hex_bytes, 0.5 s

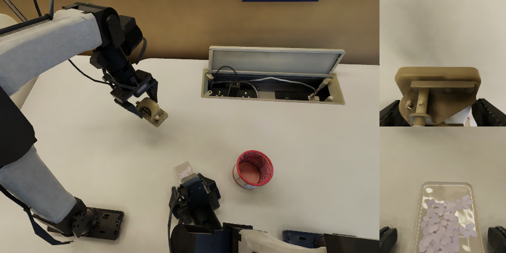R -33 551 77, -38 51 77, 90 0 44, 72. L -150 451 283, 25 94 -23, 63 2 77, 51. Camera 566, -5 90 43, 100 5 0

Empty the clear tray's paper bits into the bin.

8028058018007FE7FF9F5800800800800800800DFA
